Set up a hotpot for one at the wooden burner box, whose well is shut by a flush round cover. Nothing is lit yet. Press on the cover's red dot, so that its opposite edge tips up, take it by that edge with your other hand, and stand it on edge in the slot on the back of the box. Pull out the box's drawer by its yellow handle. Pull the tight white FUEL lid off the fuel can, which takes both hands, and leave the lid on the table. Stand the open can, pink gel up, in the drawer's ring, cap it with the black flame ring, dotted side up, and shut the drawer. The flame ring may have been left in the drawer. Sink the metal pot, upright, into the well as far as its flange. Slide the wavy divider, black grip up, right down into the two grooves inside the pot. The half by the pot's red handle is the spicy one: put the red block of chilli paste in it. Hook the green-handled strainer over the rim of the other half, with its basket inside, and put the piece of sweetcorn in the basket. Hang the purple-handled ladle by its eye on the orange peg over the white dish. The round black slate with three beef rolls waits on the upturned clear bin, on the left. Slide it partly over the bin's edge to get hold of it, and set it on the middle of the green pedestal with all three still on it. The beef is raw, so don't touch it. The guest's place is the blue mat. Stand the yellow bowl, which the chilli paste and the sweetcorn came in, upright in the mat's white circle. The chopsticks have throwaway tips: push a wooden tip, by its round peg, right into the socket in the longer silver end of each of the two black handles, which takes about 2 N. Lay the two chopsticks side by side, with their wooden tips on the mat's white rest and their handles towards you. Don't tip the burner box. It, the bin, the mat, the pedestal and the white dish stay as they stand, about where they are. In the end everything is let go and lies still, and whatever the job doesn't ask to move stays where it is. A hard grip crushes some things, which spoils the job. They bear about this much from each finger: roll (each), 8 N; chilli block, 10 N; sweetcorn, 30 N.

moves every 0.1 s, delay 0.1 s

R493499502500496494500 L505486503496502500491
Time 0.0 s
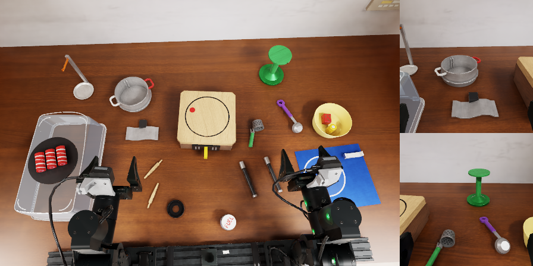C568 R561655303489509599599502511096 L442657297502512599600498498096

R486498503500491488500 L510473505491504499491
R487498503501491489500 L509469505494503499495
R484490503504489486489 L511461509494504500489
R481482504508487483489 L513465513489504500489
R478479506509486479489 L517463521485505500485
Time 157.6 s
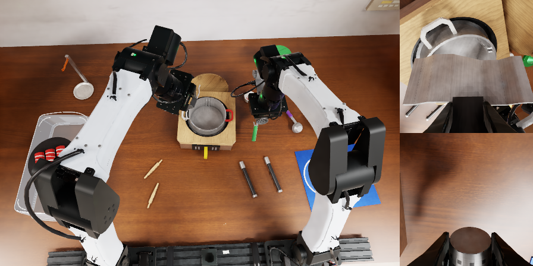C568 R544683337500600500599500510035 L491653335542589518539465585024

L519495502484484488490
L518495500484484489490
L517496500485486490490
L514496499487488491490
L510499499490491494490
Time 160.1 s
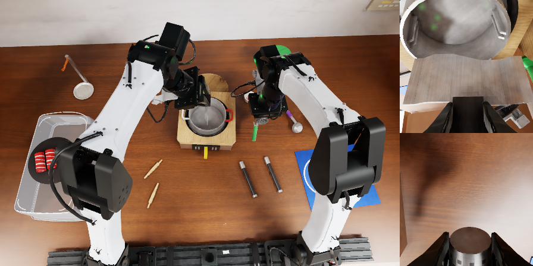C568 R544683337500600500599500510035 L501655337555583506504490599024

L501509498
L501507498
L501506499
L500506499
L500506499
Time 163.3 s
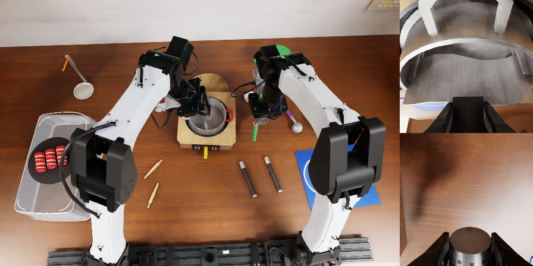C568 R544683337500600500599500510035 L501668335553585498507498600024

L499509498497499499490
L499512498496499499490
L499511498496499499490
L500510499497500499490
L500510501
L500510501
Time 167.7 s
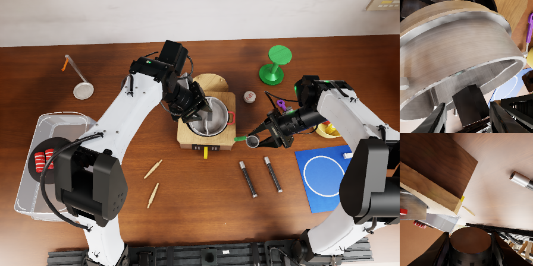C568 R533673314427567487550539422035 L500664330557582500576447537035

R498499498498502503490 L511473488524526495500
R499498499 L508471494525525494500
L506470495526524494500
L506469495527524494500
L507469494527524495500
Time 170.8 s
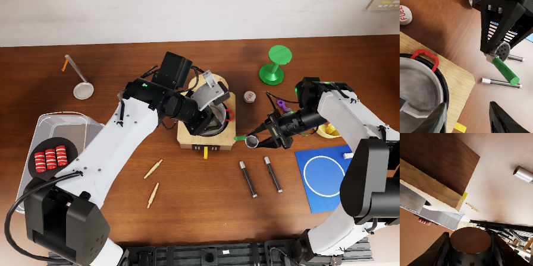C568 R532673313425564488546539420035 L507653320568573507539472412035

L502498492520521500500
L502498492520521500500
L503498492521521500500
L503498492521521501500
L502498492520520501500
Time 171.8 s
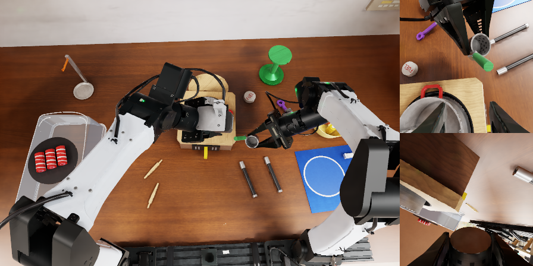C568 R532673313425565488546539420035 L508651314572569509491522403035

L502499492521520501500
L502499491521520501500
L502500492521520501500
L503501491520519501500
L503501491520519501500
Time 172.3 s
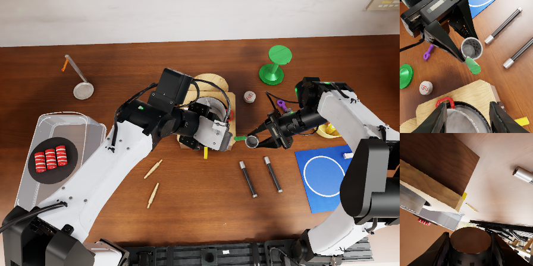C568 R532673313425565488546539420035 L509650312573567510468547417035

L504505491519519501500
L504508492518519501500
L503509494512514501500
L504508497508509501500
L506506500506505500500
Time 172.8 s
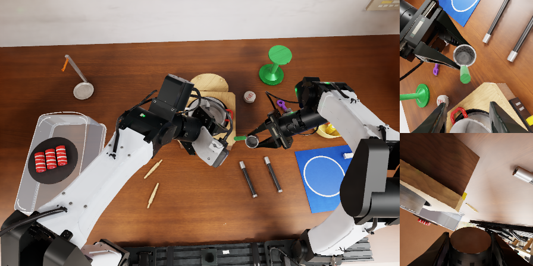C568 R532673313425565488546539420035 L511651309575566509452563438035

L507508501504504500500
L506510502503503501500
L506512503502502501500
L504513502
L501514501498500503500
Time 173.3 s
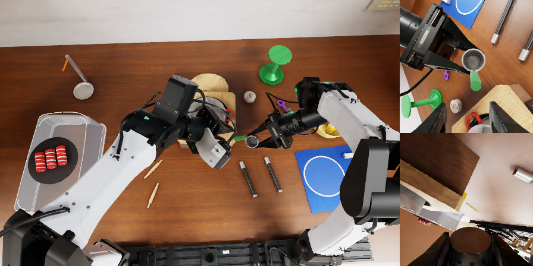C568 R532673313425565488546539420035 L513650310577563511451569447035

L499514501498499503500
L499513502498499503500
L499513502497499503500
L499512503497499503500
L499512502497499502500
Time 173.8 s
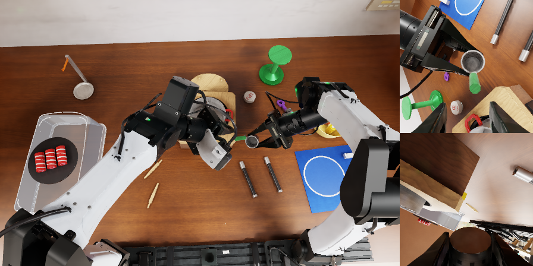C568 R532673313425565488546539420035 L514651310577563510450569448035

L499508502
L499504501
L499502501
L499502501
hold
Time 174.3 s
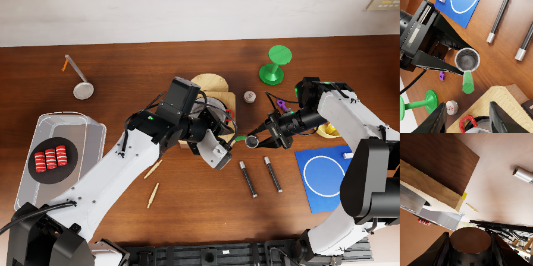C568 R532673313425565488546539420035 L514654310576565510449567446035

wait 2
L505507499499500501500
L510513497498500502500
L509513498
L510511499
L511508502500499500500
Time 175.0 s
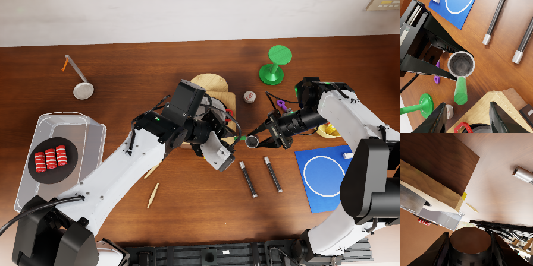C568 R532673313425565488546539420035 L516657310574566508447566446035

L512508502
L509506501
L508505501500499499500
L508503502
L509505501
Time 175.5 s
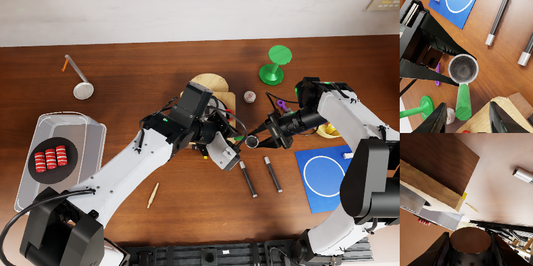C568 R532673313425565488546539420035 L520660311575566509448567447035

L509506501
L509506501500499499500
L507503501
L504501500
L502501499
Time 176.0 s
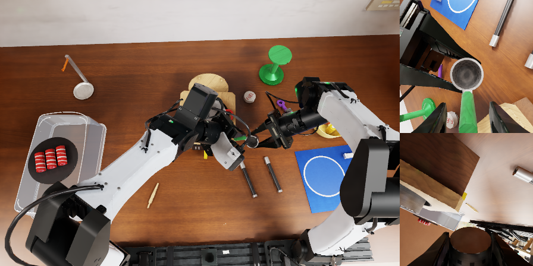C568 R532673313425565488546539420035 L522661312575565510448568448035

hold
hold
hold
hold
L501500500499499500466
L500500500499499500466
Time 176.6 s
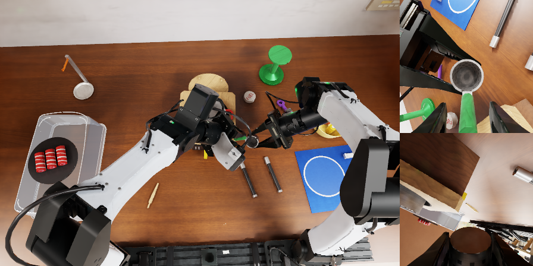C568 R532673313425565488546539420035 L523661311575565510449568447023

L500500500500500500490
L500500500500500500490
L500500500500500500490
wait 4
R500500500500500500520
R500500500500500500520
R500500500500500500517
hold
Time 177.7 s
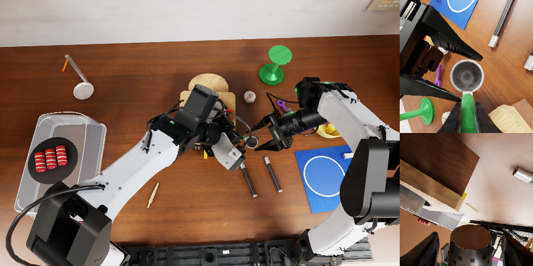C568 R532673313425565488546539420053 L523662311575565510449567446011

L500498500
L500498500
L501498500
L500498500
R511495507503500499500
R521490514505500498500 L501498500
R533487519508497495500 L501498500
R539488522510494493500
R537496518508492492500
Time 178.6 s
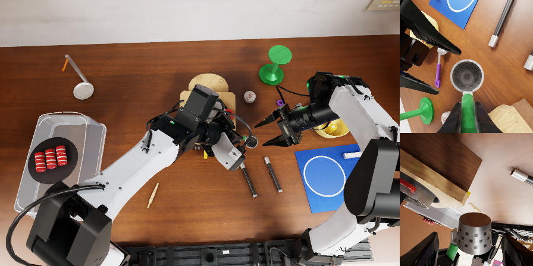C568 R537669316425565491545540420054 L523662311575565510449567446011

R537507512505488489500 L492487505498498497490
R538512506502485486500 L483475510496496494490
R529514504502486488500 L485474510497496493490
R532517509504486487500 L478467518496493491490
R536518513506485486500 L474463520493491490490
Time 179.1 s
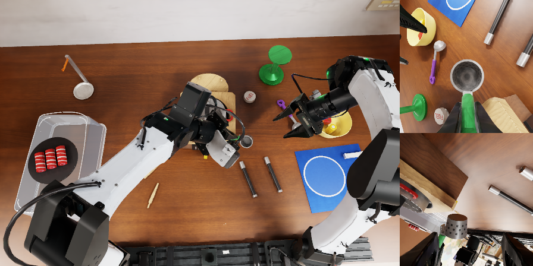C568 R551666320435575488558539429054 L518662312576565508451564441011

R532516512505487488500 L477464518494492491490
R533517511505486487492 L475462518494491491490
R535517512505485486492 L473460515493492491490
R531516511504487487500 L475462514495492491490
R535517510503487486500 L472462516495491491490
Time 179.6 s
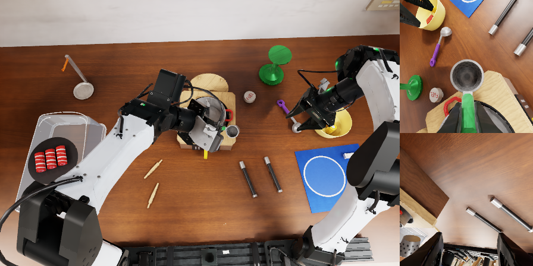C568 R562668325447584488571537440047 L508658317578562508461557428011

R538517510503486485500 L469464514491491491490
R532515509502488488500 L473468514494492492490
R535516508502486487500 L472471516494492491490
R538517510503485485500 L468478514489491491490
R532515508502487488500 L474481513491492492490
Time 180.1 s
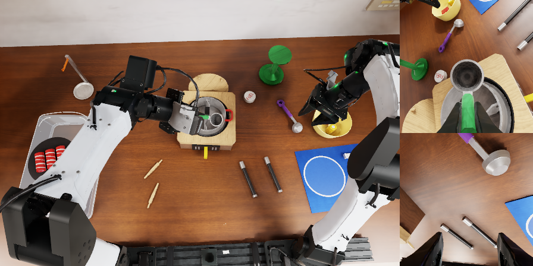C568 R574671330463592489584528454046 L495650323581558510475549417011

R535516510502486487500 L472487515491492492490
R539518513503485485500 L469491514488491492490
R532517511502488488500 L474491513491492493490
R535519510502487487500 L472493515491492493490
R538520512503485485500 L469494514488491492490
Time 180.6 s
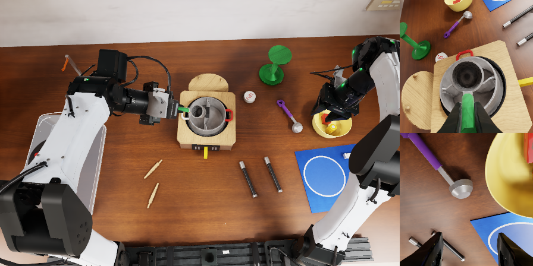C568 R585674333477597490593519468046 L483649327583554512489537408011

R532518511502487487500 L473495514491492493490
R533518511502487487500 L470499514491491492490
R535518514504487487500 L470500513489491492490
R531517511502489489500 L473499512491492493490
R522521505499492492500 L474500513492493494490
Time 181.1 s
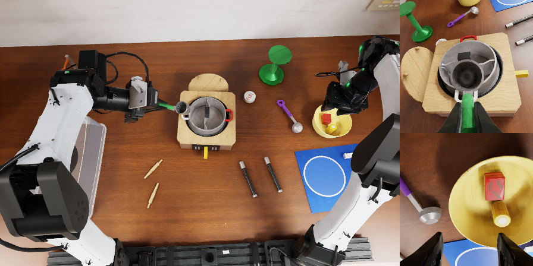C568 R597676339493600499598507482046 L471651331585551513503520402011

R513525504499494495500 L477498511493494494490
R509527503498495496500 L477499512494493494490
R507527498496496498500 L479499511496494495490
R506523498496497498500 L485496508497496496490
R505521497495498498500 L488496507498497496490
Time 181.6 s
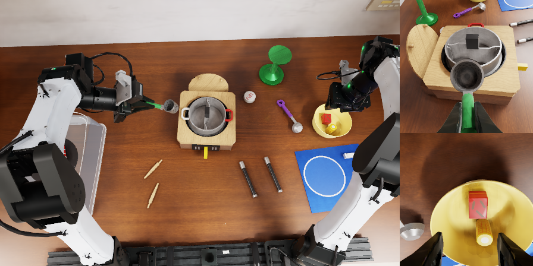C568 R600680342498600505599503488046 L463655333586549513511507401011

R504519496495499499500 L489497507499497496490
R504518496495499499500 L488498507498497497490
R504518496495499499500 L488499507498497497490
R504518496495499499500 L488498507498497497490
R503516496495499499500 L488499506498497497490
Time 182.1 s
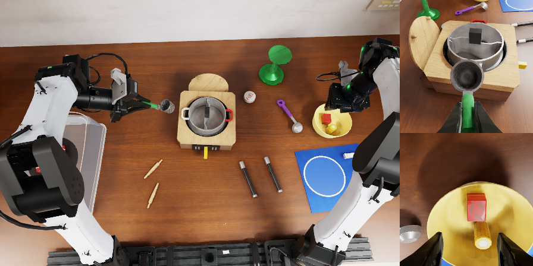C568 R601681342498600503599502489046 L460656334587548513514502401011

R502509497497499499500 L490498506499497497490
R502503499 L492496506501497498490
L494494505501498498490
L495493504501498498490
L495493505502498498490
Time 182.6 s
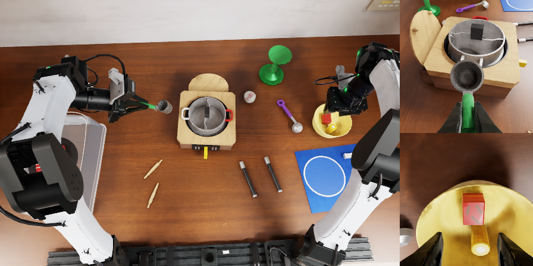C568 R602685341499600500599501490046 L459658335587548513515499401011

L495493505501498498490
L496494504
L498496503
hold
hold
hold
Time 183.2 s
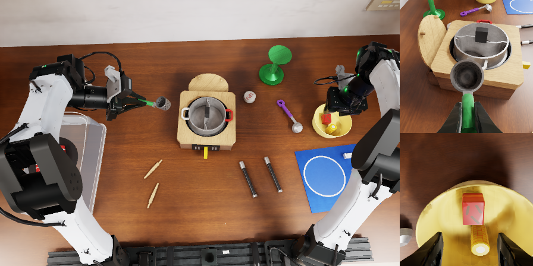C568 R602685341499600500599501490046 L457656336587546515517501401011

hold
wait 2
R500507498499499500500
R501514495498497501500
R501519494498497501500
R501520496498497501500
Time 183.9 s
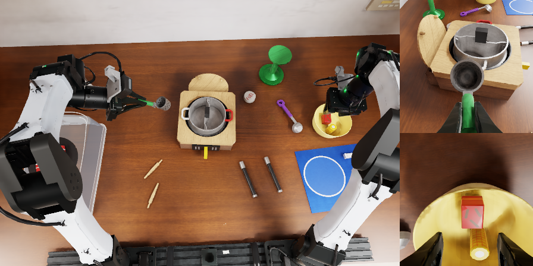C568 R602686341499600501600501490046 L457656336588546515517500401011

R500518498
R499513498
R499511498
R499511499500500500500
R499512499
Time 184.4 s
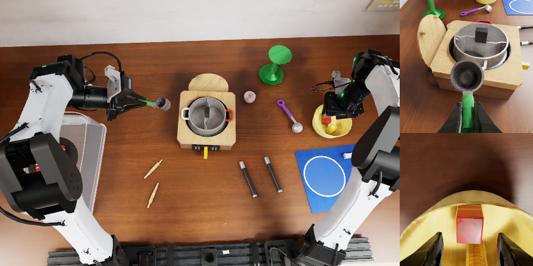C568 R603692341499600500600501493046 L457656336588546515517500401011

R499512498
R499511499
R499509498
R499506497
R499504497
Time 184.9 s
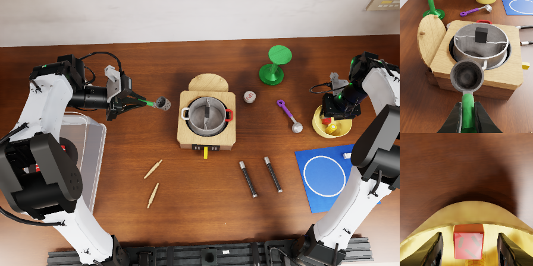C568 R603695342499600501600501493046 L457656336588546515517500401011

R499503498
R499503498
R499503498
R499503498
R499502498
R499501499
hold
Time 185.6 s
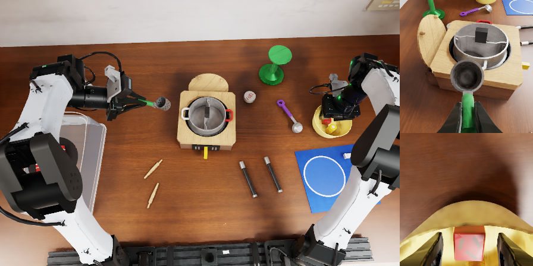C568 R603696341499600500600501493046 L457656336588546515517500401011

hold
R500500500500500500477
R500500500500500500477
R499500500500500500490
hold
hold
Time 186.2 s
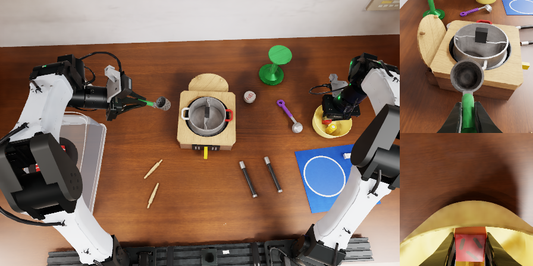C568 R603696341499600500600501493025 L457656336588546515517500401011

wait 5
R502482505503499499500
R504463510506499498500
R491447511507495499500
R479433514509490499500
R469435510509485500500
R462441508509481500500
R463452504507481501500
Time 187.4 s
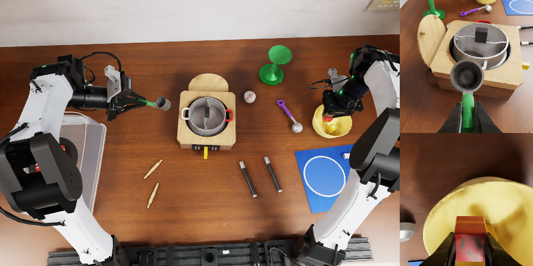C568 R599686340498600497600502498025 L457656336588546515517500401011

R462457503507480502500
R460458504508479502500
R465461506509481502500
R460457506510479503500
R456454506510477503500
